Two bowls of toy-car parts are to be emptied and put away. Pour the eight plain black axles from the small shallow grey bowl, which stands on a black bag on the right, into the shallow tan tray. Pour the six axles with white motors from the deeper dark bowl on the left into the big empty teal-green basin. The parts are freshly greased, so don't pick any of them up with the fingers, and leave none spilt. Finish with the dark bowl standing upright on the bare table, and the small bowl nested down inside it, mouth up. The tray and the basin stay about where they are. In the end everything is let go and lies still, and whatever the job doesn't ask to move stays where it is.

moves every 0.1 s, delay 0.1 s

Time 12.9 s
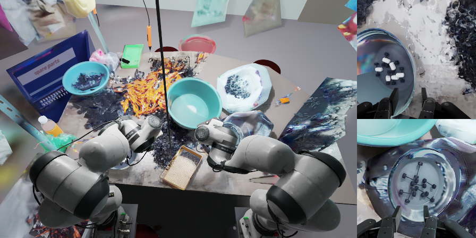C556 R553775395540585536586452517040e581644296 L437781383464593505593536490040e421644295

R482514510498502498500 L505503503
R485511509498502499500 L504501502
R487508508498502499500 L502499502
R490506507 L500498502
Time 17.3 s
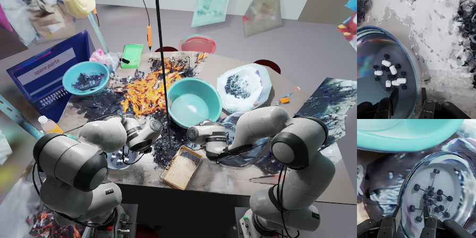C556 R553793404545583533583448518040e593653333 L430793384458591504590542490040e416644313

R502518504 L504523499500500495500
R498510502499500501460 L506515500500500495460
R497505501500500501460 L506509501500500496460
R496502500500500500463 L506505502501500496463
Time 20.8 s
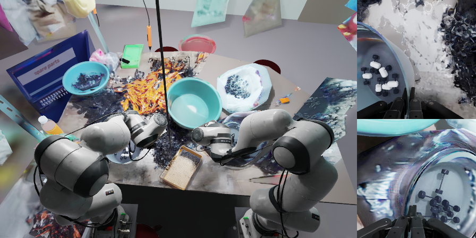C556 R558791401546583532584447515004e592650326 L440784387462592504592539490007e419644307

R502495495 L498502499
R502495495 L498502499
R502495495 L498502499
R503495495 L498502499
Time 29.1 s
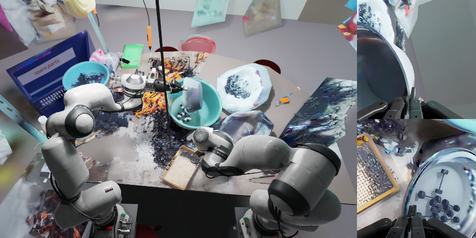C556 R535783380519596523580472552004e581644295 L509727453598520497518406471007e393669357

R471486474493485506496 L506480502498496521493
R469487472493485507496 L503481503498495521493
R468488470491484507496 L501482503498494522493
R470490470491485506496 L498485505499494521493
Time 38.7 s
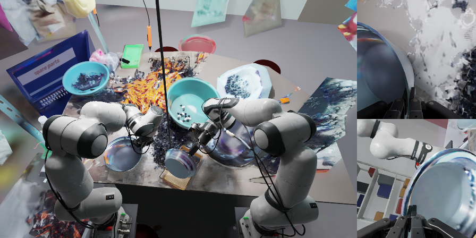C556 R503762360436517425487593533004e587661344 L435798394464592485585539535007e411651335

R500498499502499500496 L501501500499500500529
R500498499505498500496 L500501500499500500529
R499495500511497501496 L500500500499500500528
R498493500516495502496 L499498500500499500518
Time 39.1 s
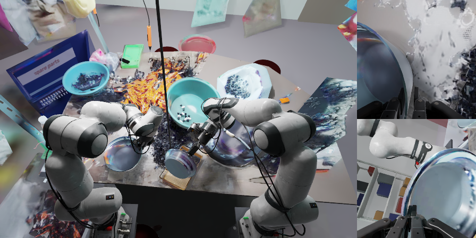C556 R503762360438519424486593534004e587660342 L436799394465592485585538535028e411652336

R495492500523494503496 L500489500500500501508
R492493501527493503496 L501480501
R490495500527493503496 L503465501
R490497499525494504496 L505452499
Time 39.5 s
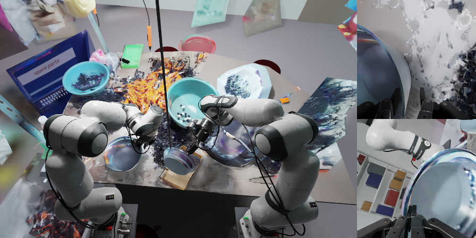C556 R501759361442532425482584550004e586657337 L437799396466593486586537536036e411651335

R491500499523495504496 L504442496
R491503499522495504496 L496437493501503501500
R491505499521495503496 L487437489503506499500
R490505499521495503496 L479438485505507498500
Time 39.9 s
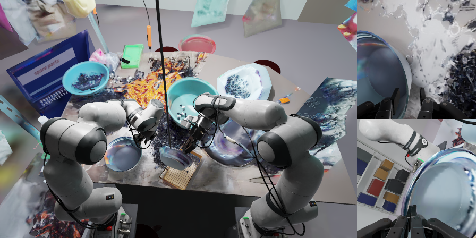C556 R497758361446544429476573564004e584653331 L439786399467594489587534536036e412648326

R493505499516496503496 L477452481503506500500
R492505499516496503496 L472455479505507499540
R491506500517496503496 L469458479507508498540
R488506501519496503496 L466456480508509496540
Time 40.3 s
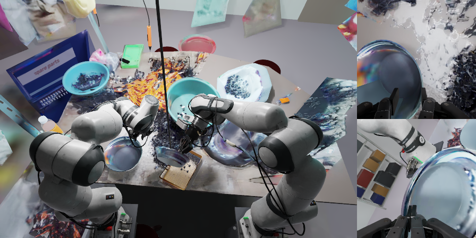C556 R493758362448553433472564572004e583651327 L434773398469595496590531532050e415644308

R491505500516497503496 L471464481508508497539
R490505500517496503496 L472462480509508496530
R489507501518495503496 L474462479509509496520
R486508503520495503496 L473459479510510495510
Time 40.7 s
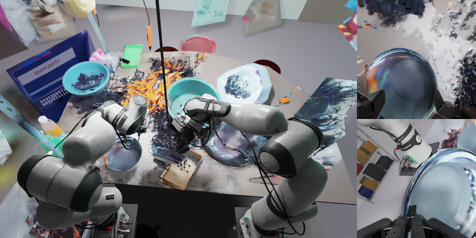C556 R489758362449560438468553578004e582650324 L425763397472596506593525528089e416643290

R489507501516496503496 L478467480508509496500
R488507501516496503496 L478466480509509495500
R487508503517495503496 L479465480509510494500
R484509505519495503496 L477462480510511493500
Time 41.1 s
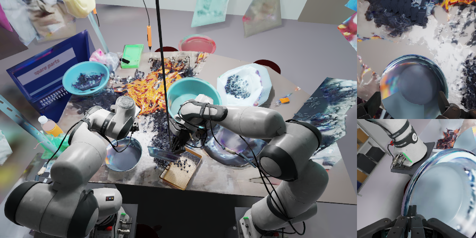C556 R483759363451567445464542583004e581649322 L417753395476596516595520522089e414646274

R488508503516496503496 L482470481508509494500
R486507503516495503496 L483470480508509494500
R484508505518495503496 L483469480509510494500
R481510506519494503496 L481465481510511493500
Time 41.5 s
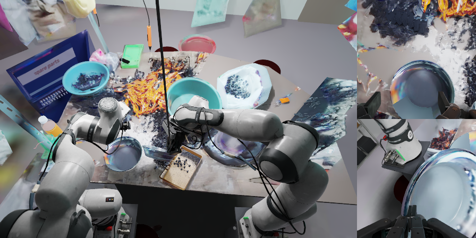C556 R478760364452573452460530586004e579649320 L409742394482595526598514516089e412652260

R485508504516495503496 L486473482508510494500
R483509504516495503496 L487472481508510493500
R480510507517495503496 L487471481508511493500
R477513508519494503496 L484467481509512492500
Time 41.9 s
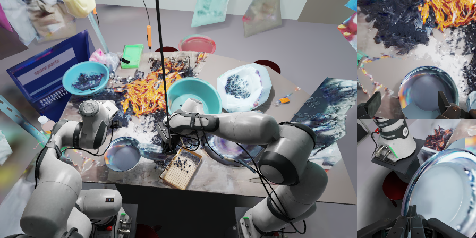C556 R471761365452579460456517588004e577649319 L402732392488592536599509510089e409658249

R468516508522493504496 L484466480509512492500
R461519509524491504496 L485466479508513492500
R469517508519493504496 L494477480505510494500
R466517509519493504496 L500485481503509495500
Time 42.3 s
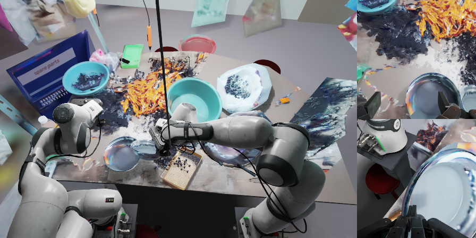C556 R462765366453584474450499587004e574650320 L393722391496588546600503502089e406665241

R462517513520492504496 L505490484501508496500
R467515513517493504496 L508496485500507497500
R461516511517493504496 L509499487499505497500
R458517513519494504496 L511501487498505497500
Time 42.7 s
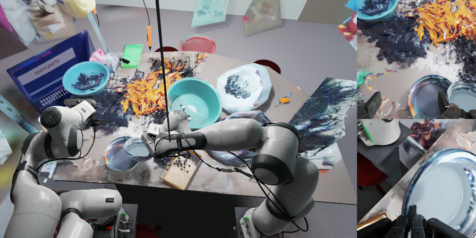C556 R453769368453587485444483581004e569653322 L391718390499587549600502499089e404668238

R463515513517495504496 L511502487498504497500
R459517512517495504496 L512503487498504497500
R459517513517495504496 L512503488498504497500
R461516513516496504496 L512503488498504497500
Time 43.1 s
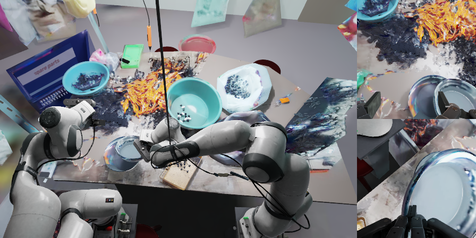C556 R443773370452588498440468573004e563657324 L391718390499587550600502499089e404668238

R464515511515496504496 L512503488498504497500
R468513510513497504496 L512503488498504497500
R473510510511498504496 L512503488498504497500
R477508509509498503496 L510502489498504498500
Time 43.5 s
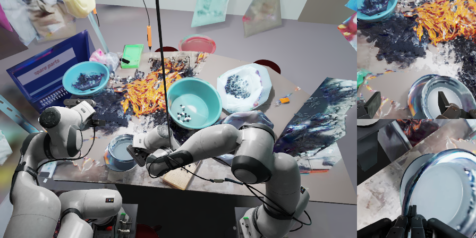C556 R434777371450586507437458566004e556662325 L392719389500587549600501498089e404669237

R480506509508498503496 L507501492499503498500
R483505508507499503496 L504500496
R484505507506499503496 L502500498
R485505506506499503496
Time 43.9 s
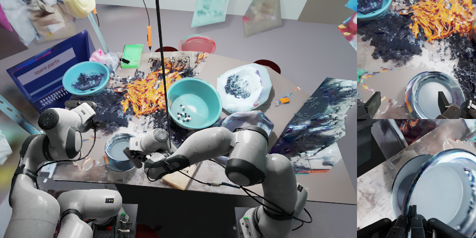C556 R430778373449585511436454562004e552664324 L394719387502588548600500496089e403671236

R485506506506499503496
R487505505505499503496
R490504505504499503496
R492503504503500502496
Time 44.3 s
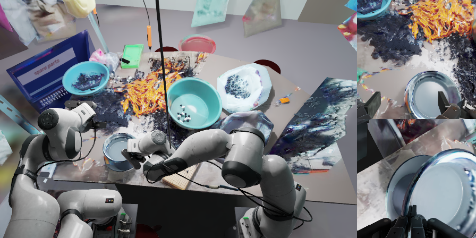C556 R428779373449585513436452560004e550666324 L394719387503588548600499495089e403671235

R494502504502500502496e494504498
R495502504
R495502502
R496502502
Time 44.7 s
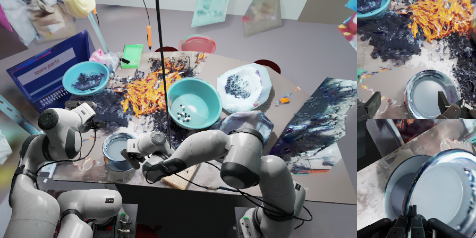C556 R427779374449585514436451560004e549666323 L394719387503588548600499495089e403671235

R497503503
R497503503
R497503503
R496503502
R496503502
R496502502
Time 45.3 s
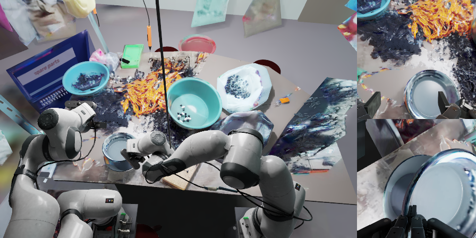C556 R427779374449585514437451560004e549666323 L394719387503588548600499495089e403671235

R497502502502499502496
R497501502502499502496
R498502502
R498501501
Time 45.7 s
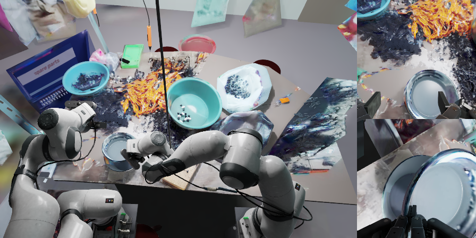C556 R426779374448584515437450560004e548666323 L394719387503588548600499495089e403671235

R499501501
hold
hold
hold
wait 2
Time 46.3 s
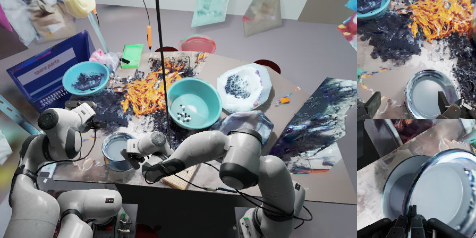C556 R426779374447584515437450559004e548667323 L394719387503588548600499495089e403671235

hold
hold
hold
hold
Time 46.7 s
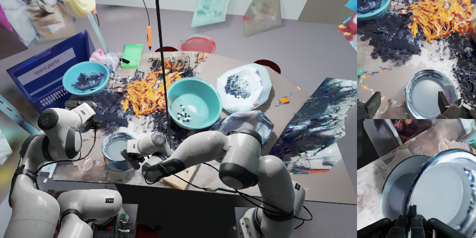C556 R426780374447583515437449559004e547667323 L394719387503588548600499495089e403671235

hold
R498506501
R496513502
R494527503
R492539504499499500496
R492533504
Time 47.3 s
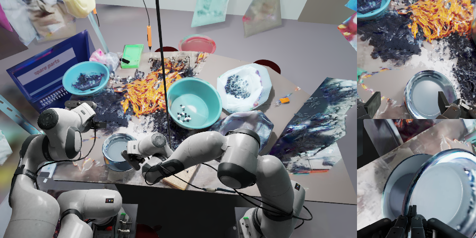C556 R426785374447584515437450559004e546670325 L394719387503588548600499495089e403671235

R493532504
R493528503
R494524502
R494521502
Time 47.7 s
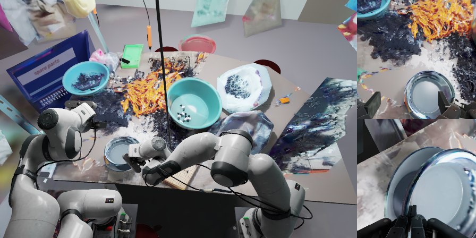C556 R426795375448584515436450558004e542675327 L394719387503588548600499495089e403671235

R494515501
R494509501
R494504500
R495504499
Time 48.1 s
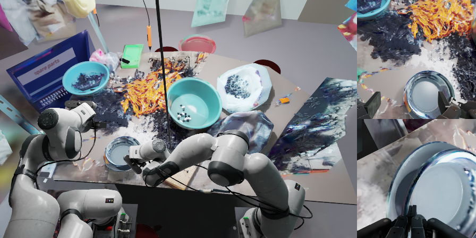C556 R425798375448584515436450558004e540678328 L394719387503588548600499495089e403671236

R496504499499500501514
R496504499499500501509
R497504499499500501508
R499507497
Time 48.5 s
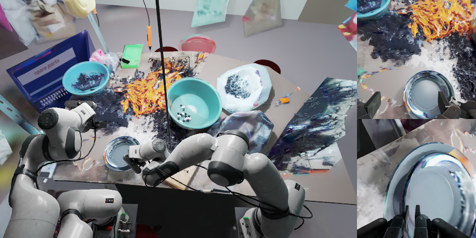C556 R424798376447583516437448558013e540678328 L394719387503588548600499495089e403671236

R501502496498500500505
R502497496498500500505
R508481495498500499521
R513467493498500499518
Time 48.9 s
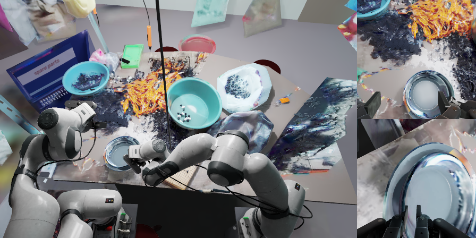C556 R424797376446583516437448558021e541677328 L394719387503588548600499495089e403671236

R528452492496503497540
R544444491494506494540
R557451491491510491540
R565462492490514488540
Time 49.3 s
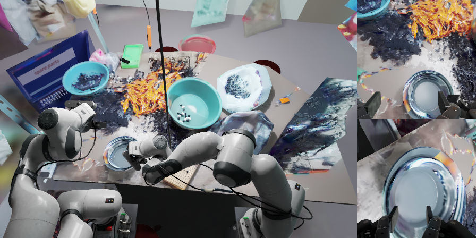C556 R428784377447583517439449561058e546669324 L394719387503588548600499495089e403671236

R563476491490514488531
R562485491490515488521
R561489490490516488512
R555491492491515489500
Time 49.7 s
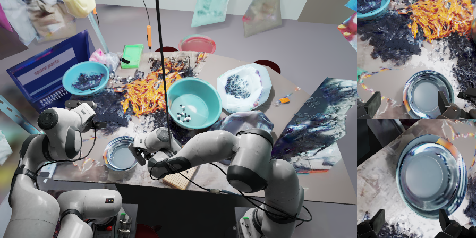C556 R443777378458589516443460572089e555659318 L394719387503588548600499495089e403671236

R556490493491516489500
R558488494491516489500
R554489494492515489500
R556488494492515489500
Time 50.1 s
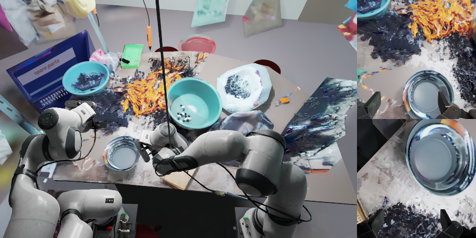C556 R456774379467593514451471582089e560654314 L394719387503588548600499495089e403671236

R558487494492516488500
R554489494493515489500
R555488495493516489500
R557488495492516488500
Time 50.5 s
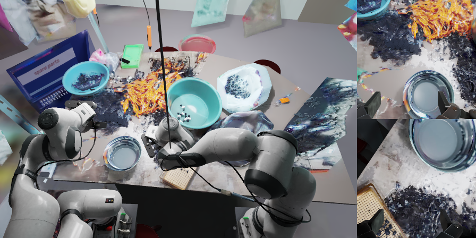C556 R468771379477597511461480590089e566651311 L394719387503588548600499495089e403671236

R553489495493515489500
R553488496493515489500
R552488496494515489500
R549489496495514489500
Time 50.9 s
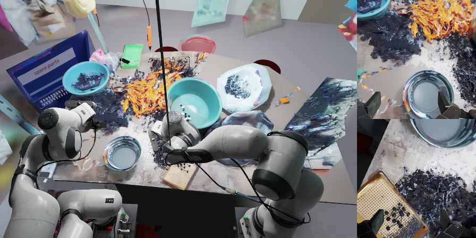C556 R480769380487599506471490595089e571648310 L394719387503588548600499495089e403671236

R542491496496511491500
R537493496497510492500
R534494496497509493500
R533495497497508493500
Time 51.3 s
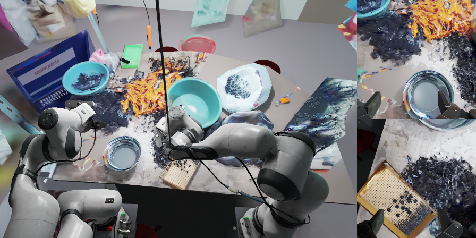C556 R487767380492600503479495598089e574647309 L394719387503588548600499495089e403671236

R530495497498508493500
R528494498498507493500
R526495497499506494500
R525494498499506494500
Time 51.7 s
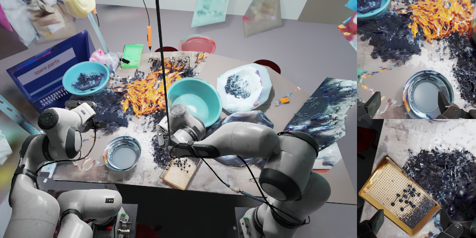C556 R491766380495600501482498598089e575647309 L394719387503588548600499495089e403671236

R525494498499506494500
R525495498499506494500
R522495498500505495500
R520496498500504495500
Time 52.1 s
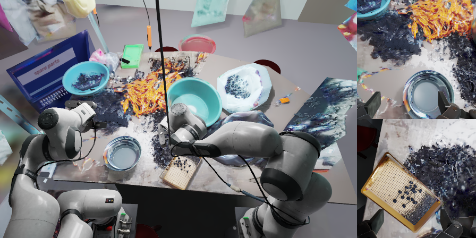C556 R493765380496600500485500599089e576647309 L394719387503588548600499495089e403671236

R518497497500504496500
R518497497500504496500
R517497497500504496500
R517497497500503496500
R517497497500503496500
R517497497500503496500
R517497497500503496500
R517497497500503496500
R514497497500503496500
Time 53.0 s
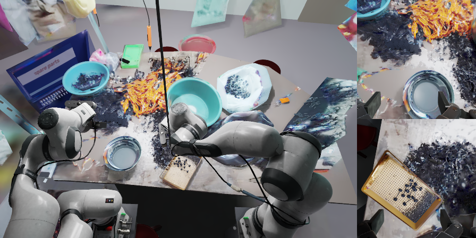C556 R495765380498600500486500599089e577646308 L394719387503588548600499495089e403671236

R509497497500502498500
R504498498
R501500498
hold
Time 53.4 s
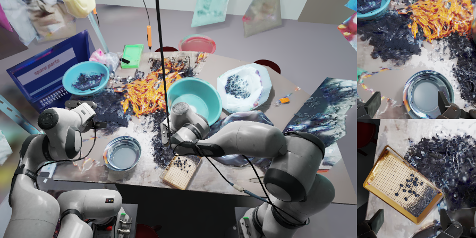C556 R497764379499600500488500599089e578646308 L394719387503588548600499495089e403671236

hold
hold
hold
hold
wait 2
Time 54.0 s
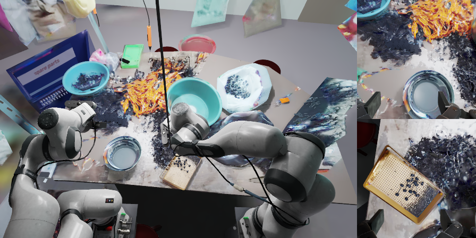C556 R497764379500600500488500599089e578646308 L394719387503588548600499495089e403671236

hold
hold
hold
hold
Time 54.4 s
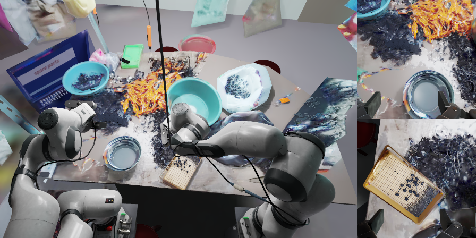C556 R497764379500600500488500599089e578646308 L394719387503588548600499495089e403671236

hold
hold
hold
hold
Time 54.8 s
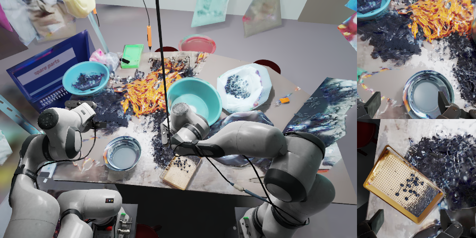C556 R497764379500600500488500599089e578646308 L394719387503588548600499495089e403671236

done
